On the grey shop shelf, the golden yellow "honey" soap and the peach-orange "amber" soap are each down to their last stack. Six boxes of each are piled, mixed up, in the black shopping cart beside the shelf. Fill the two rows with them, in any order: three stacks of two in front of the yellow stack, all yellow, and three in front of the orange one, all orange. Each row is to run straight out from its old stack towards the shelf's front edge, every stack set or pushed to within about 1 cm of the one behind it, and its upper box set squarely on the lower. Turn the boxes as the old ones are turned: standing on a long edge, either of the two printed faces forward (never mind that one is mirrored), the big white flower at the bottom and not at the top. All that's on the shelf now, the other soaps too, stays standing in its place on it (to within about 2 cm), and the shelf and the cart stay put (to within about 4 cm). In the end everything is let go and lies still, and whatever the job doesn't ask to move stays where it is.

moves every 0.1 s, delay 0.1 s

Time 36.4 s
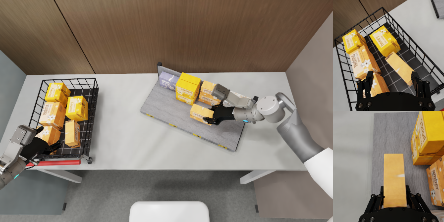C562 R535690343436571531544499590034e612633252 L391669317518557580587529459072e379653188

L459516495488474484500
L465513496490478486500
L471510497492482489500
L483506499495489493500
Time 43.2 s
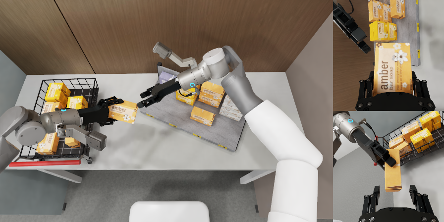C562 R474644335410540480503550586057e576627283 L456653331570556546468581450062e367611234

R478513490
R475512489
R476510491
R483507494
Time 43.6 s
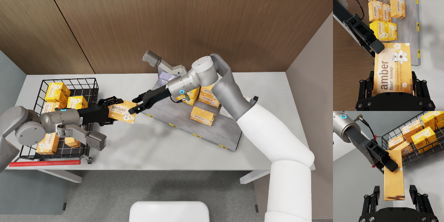C562 R466650332410540481504549587057e574630284 L456653332570555546468581450062e367611234

R490504496
R496501499501500501460
R499499500501500501460
R501499500500500500460
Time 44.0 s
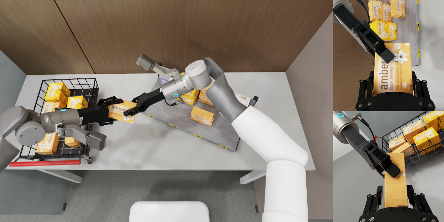C562 R462651331410540481503549587041e572632284 L456652332570555546468581450062e367611234

R502498500500500500465
R501498500500500500466
R501498500500500500466
L499500500500500500514
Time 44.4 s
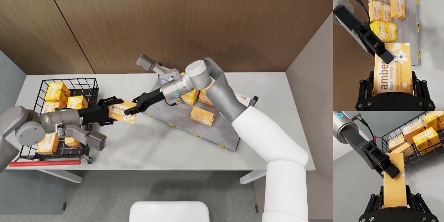C562 R462651331410540481503549587034e572632284 L456652331570555546468581450062e367611234

L499500500500500500511
L499500500500500500509
hold
R501499500 L497497496
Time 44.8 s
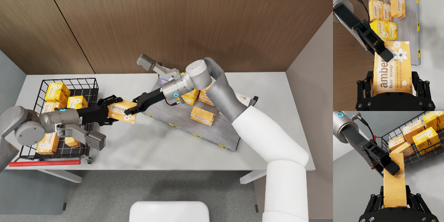C562 R462651331410540481504549587034e572632284 L455652332569555546469581450071e367611233

L493494494
R512505502502502498490 L484488490500499499500
R523509503504503497490 L476484487499497498500
R542516507507506494490 L467490491496489494500
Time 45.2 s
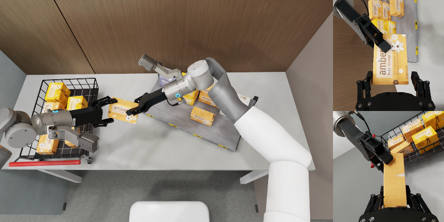C562 R465652332411542483505547588034e575632283 L450650329569556546469580449071e366614228

R554521508509507491490 L462498496493483490500
R561524508511507490490 L459509501490477487500
R562525507511507489490 L458514506489474485500
R564526507511508489490 L458518507489473484500
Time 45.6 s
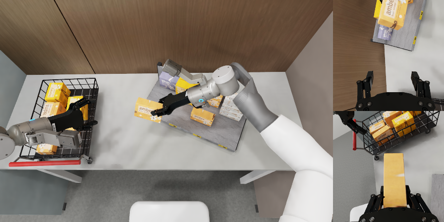C562 R488660335416554498519533592034e591631275 L434650329562552558497576435071e365623216

R564526507511508489490 L458521506488473485500
R564526507511508490490 L458521506488473485500
R563526507511508490490 L458520506488473485500
R559525506509507490490 L458520506488473485500
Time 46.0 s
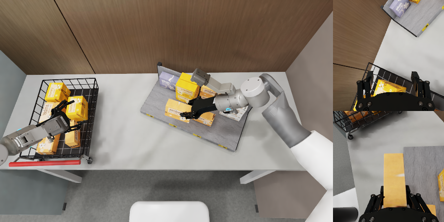C562 R514670338426565517534514593034e605630262 L417657333547551572540560431071e366629208

R554523505508506491490 L457520507488473485500e503513494
R537516504506505494490 L457520507488472485500e502512499
R523511502504503496490 L458517508489472485500
R508505500 L458517508489473486500
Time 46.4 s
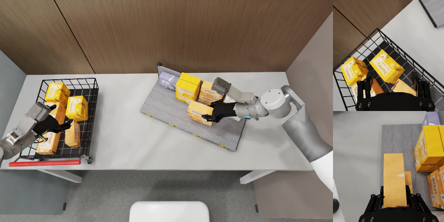C562 R533677340435570530542500591034e613629251 L399665336528557577576536446071e367633206

R504503500e500505498 L456519508489473486500
R500502500e499506500 L457518508489474486500
L458518507489475487500
L467513506491480490500
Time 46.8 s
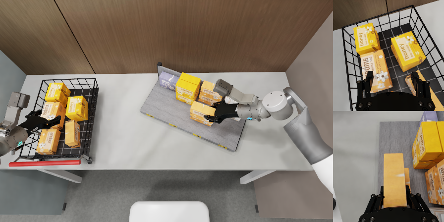C562 R535678340437571531542498591034e613630250 L382673339511565575597510477071e366632210

L475510505493485493500
L487505503496492497500
L494502501
hold
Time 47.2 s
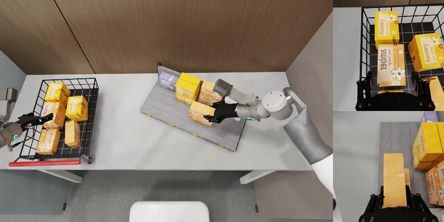C562 R534678340436571531542498591034e613630250 L373676341504571571600501494071e365628214

hold
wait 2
R502502504 L501504503
R503505507 L501508505
R506510513 L500517506
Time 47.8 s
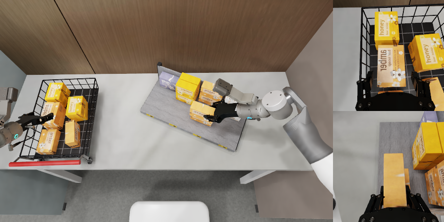C562 R535678341436571531542498591034e613631251 L373677342504571571600501494071e365627215

R507515517 L500523507
R507517514 L499526504
R505516509 L499526501
R502513504 L499523499
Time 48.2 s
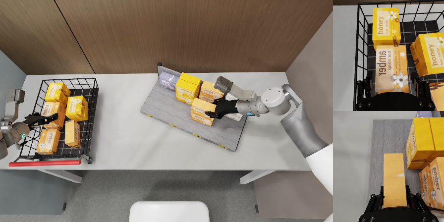C562 R537683347436570531542498591034e611632254 L373684345504570571600501494071e365622219

R501510501 L500519499
R500506500499500499517 L500510499500500499460
R501504500499500499517 L500505499500500499460
R501503500500500500515 L500501500500500500460
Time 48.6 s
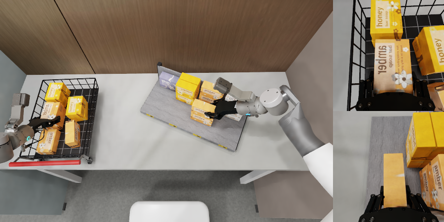C562 R537686347436571531542499591040e610633255 L373690345504571571600500494063e365620221

R501502500 L500500499500500500460
R501500500 L500500499500500500460
R501497500
R501487500 L500496500
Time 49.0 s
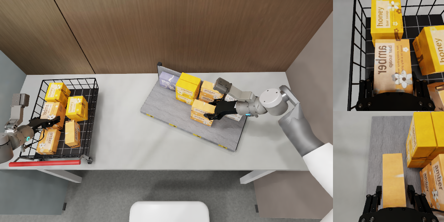C562 R537686347436571531542498591049e610633255 L373690345504571571600500494063e365620220

R501478500 L500491500
R501474501 L501478501
R501477500 L501466502
R500486500 L501466503
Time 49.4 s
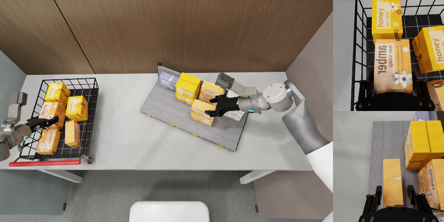C562 R537679347436571531542499591049e610631255 L373686344504572569600500494063e365622219

R500493500 L501472503
L501485502
L500492502
L500498501
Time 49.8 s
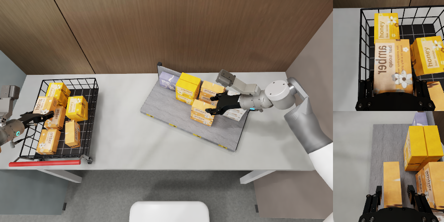C562 R537676348436571531542498591049e610630255 L373677344504571570600500494063e365623218

L501498501
L501497501
L501497501
L500498501
L500498501
L500498501
L501498501
L501498501
L500498501
L500498501
R498500496501497496500 L500498501
R496500491503494493500 L501498501
R490499483507487487500 L501498501
R486499477510481482500
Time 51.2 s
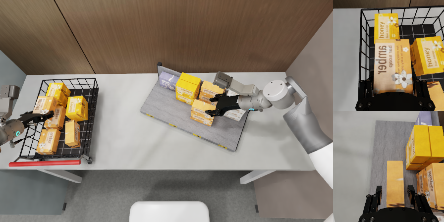C562 R536676345440575529536493593049e610628255 L373677344504571570600500494063e365623218

R482501474512478480476
R481505473512477479476
R482514477512477478484
R483519482512477478500
